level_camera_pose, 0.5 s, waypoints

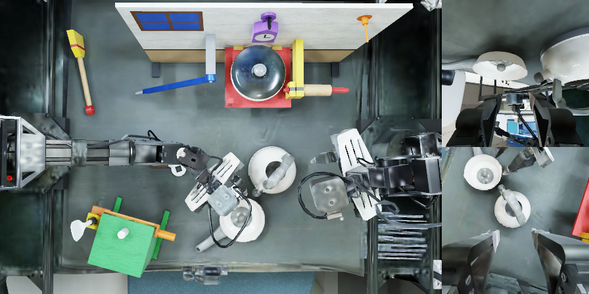R 210 629 -37, -39 92 -4, -32 -9 94, 40. L 57 773 -113, 60 59 -54, 69 -4 72, 41. Camera 868, 2 100 2, 100 -2 0
R552657241461592496468491594040 L514693222560559446569496572041

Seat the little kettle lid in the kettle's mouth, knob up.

R552657241461592496468491594041 L513699216557557440575495566042
